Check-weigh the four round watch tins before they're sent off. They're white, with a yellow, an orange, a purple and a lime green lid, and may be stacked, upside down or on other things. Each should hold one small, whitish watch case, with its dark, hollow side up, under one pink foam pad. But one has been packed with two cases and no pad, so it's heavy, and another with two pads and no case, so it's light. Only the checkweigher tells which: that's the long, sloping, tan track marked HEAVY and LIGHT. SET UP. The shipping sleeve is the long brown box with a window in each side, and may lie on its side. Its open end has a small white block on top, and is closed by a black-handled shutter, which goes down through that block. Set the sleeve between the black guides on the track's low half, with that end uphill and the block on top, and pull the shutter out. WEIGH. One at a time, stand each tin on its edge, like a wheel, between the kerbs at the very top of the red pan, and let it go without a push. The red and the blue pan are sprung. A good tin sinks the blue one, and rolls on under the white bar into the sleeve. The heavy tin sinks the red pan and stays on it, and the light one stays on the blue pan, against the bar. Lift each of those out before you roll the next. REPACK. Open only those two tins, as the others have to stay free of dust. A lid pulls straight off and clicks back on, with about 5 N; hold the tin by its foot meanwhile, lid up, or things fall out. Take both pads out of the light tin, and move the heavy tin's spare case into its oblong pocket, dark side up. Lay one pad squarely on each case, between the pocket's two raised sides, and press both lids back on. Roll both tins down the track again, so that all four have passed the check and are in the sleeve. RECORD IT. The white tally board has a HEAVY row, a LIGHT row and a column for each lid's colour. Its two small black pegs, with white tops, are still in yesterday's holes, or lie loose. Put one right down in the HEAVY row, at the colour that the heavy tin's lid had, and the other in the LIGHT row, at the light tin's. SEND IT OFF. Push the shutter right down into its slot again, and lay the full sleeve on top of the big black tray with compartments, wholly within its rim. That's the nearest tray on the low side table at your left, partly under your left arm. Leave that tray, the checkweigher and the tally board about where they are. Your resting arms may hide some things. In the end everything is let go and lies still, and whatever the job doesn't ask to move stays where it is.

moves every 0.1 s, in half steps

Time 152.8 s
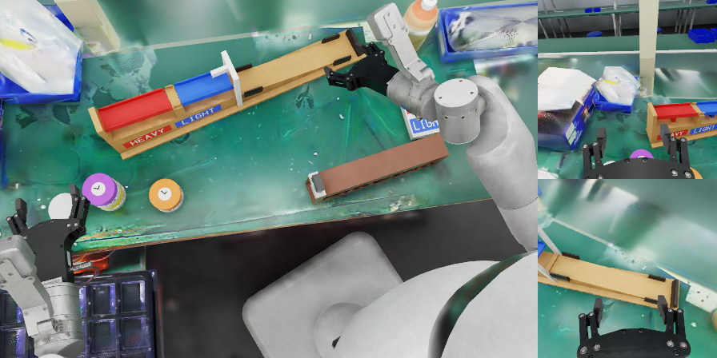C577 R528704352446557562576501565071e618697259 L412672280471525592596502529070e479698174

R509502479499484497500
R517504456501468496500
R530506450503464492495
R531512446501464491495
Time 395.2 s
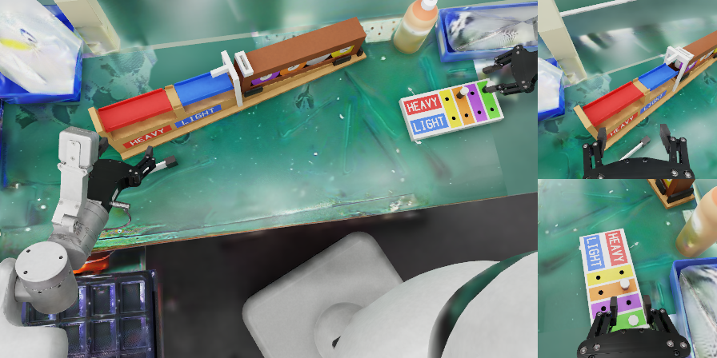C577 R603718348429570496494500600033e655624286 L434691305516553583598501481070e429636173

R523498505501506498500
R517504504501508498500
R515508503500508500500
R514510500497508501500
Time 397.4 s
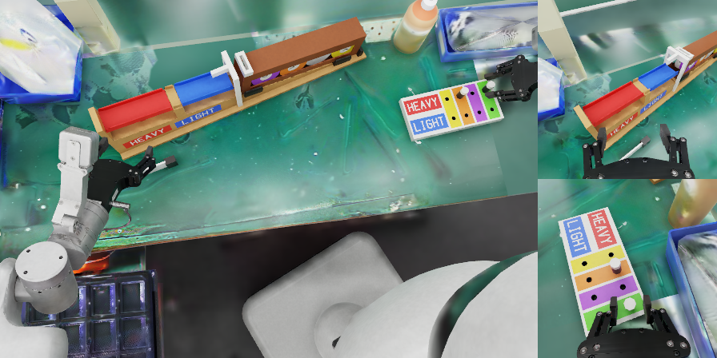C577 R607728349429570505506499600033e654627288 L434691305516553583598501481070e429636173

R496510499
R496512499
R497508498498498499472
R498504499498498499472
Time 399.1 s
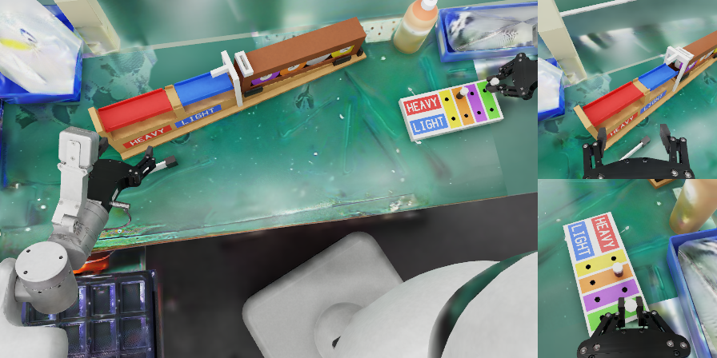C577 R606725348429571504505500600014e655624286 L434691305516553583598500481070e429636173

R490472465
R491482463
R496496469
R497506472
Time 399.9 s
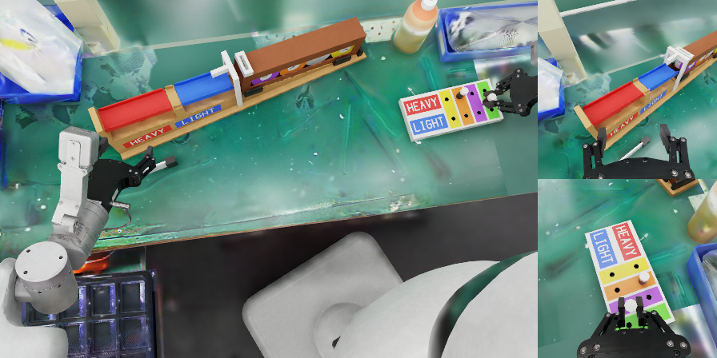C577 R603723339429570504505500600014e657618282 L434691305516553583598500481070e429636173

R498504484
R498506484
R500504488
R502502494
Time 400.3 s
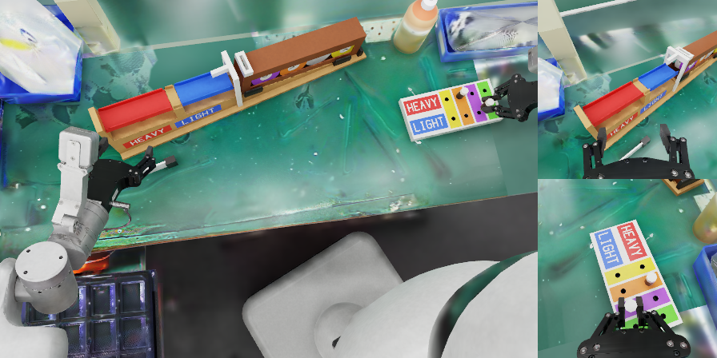C577 R602724337429570504505500600014e657617282 L434691305516553583598500481070e429636173

hold
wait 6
R501504498
R502510497
R501516496
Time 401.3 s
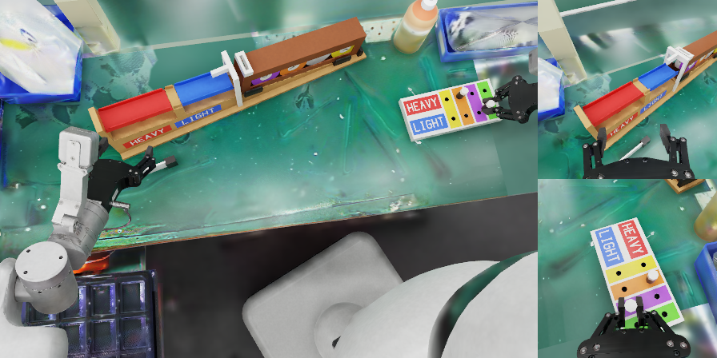C577 R603725336429571504505499600014e657617282 L434691305516553583598500481070e429636173

R499512497
R500508500
R501508503
R499510502
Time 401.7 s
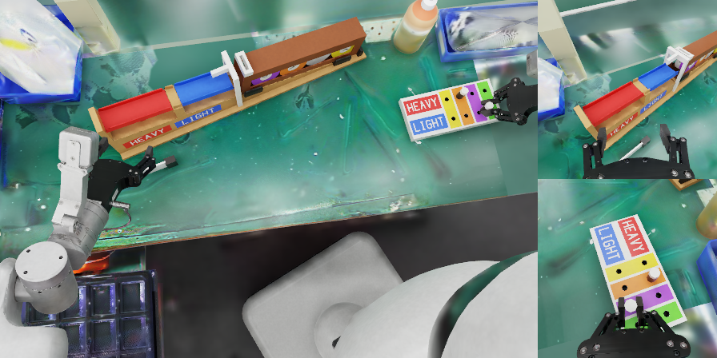C577 R603727336429571504505500600014e656618283 L434691305516553583598500481070e429636173

R498510499
R500512500
R500514500
R500516500
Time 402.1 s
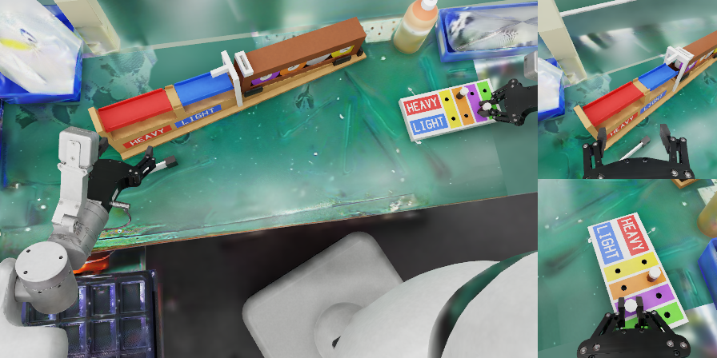C577 R603729336429570504506499600014e656619284 L434691305516553583598500481070e429636173

R501518498
R501512498
R501510498
R501512498
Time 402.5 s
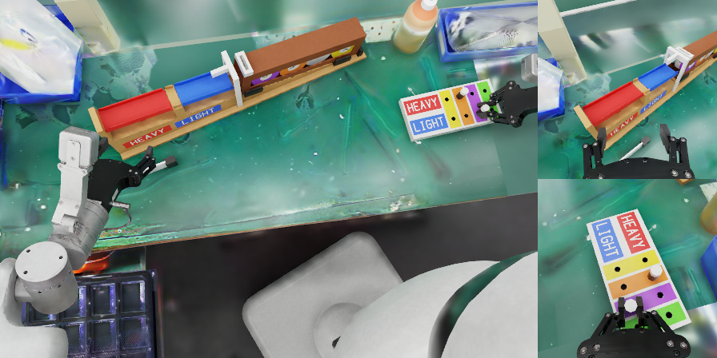C577 R603730336429570504505499600014e656621284 L434691305516553583598500481070e429636173

R501510498
R501508498
R500500500500500500490
hold
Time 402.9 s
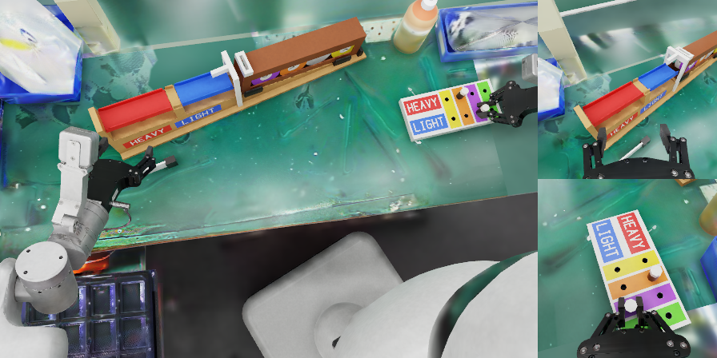C577 R602730336429570504505499600014e656621285 L434691305516553583598500481070e429636174

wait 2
R500502500500500500520 L513506499490508508500
R500502500500500500520 L525514495479514517500
R500490500500500500517 L534510499476518522460
R499480502 L535510501476520522460
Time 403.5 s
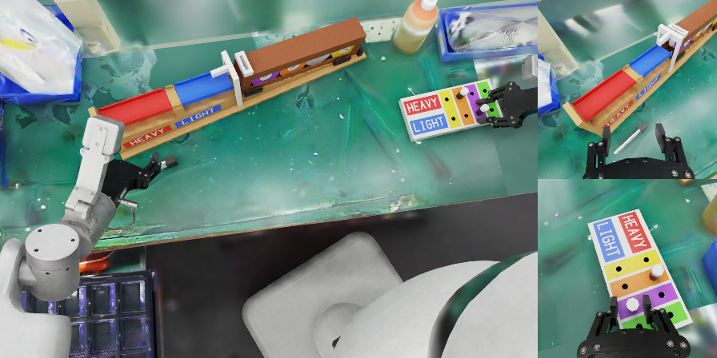C577 R603730336429570504505499600033e656620284 L438694303515567573595509471049e428635178

R499462502 L534514503474520521471
R499450504 L531518504474520521491
R490436508501498503500 L526518505477520521500
R480430508500496507500 L522520507478518519500
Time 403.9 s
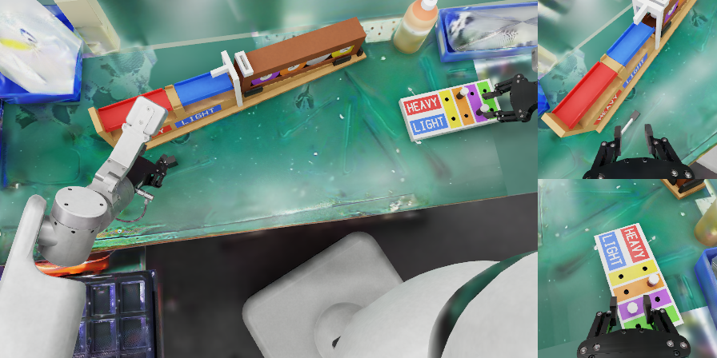C577 R601720336428569502504500600034e657615280 L444698303513581557588516456030e426633188

R480444508503496507500 L514514507484512513500
R475450510501496506537 L512514508485510512500
R463444509500496507537 L508518505484510513500
R455440514502496508525 L513518509484512513500
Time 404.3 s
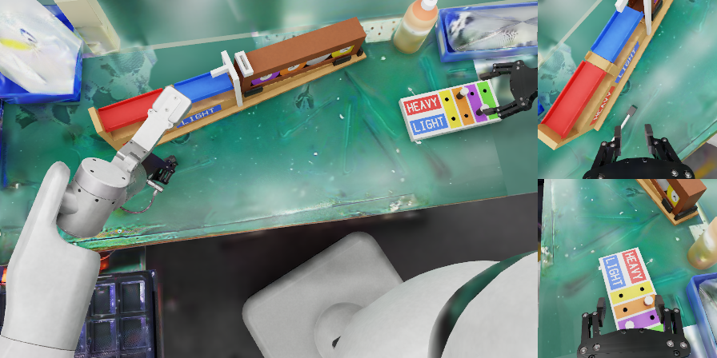C577 R595709337425566500501501600067e657613278 L446702304509588546583519447030e426631198

R454442513501496506507 L509520508483514515500
R449442512500494507500 L506520509482514517500
R449444512502494508500 L505518510483512515500
R445450514502496508500 L504518512481512514500
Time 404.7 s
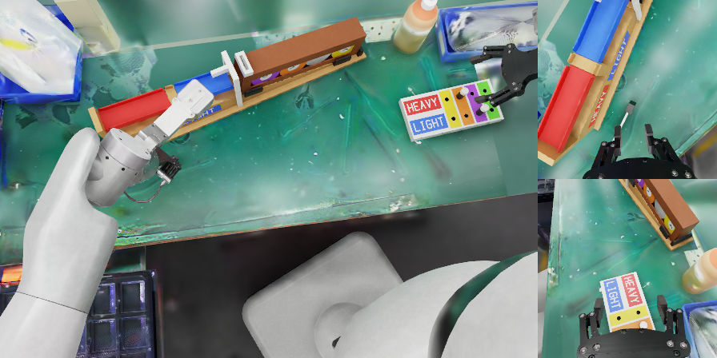C577 R586699340422563498498501600070e658613277 L447706306503594534576520438030e427628209

R436454513502496508500 L502520511480512516500
R436456513500494507500 L502520511483512515500
R434462514500494507500 L502520511483514515500
R428468515502494508500 L500520512482514517500
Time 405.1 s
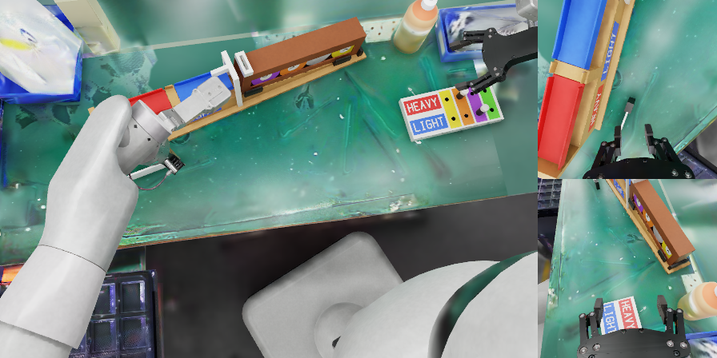C577 R574692342420560496495501600070e657617280 L447710307495598521567519428030e431624221

R427472512501494510500 L500518512483512515500
R427480512499494509500 L499520509483512515500
R425488516500494507500 L499522509482514517500
R425490516502494508500 L501520510482514517500
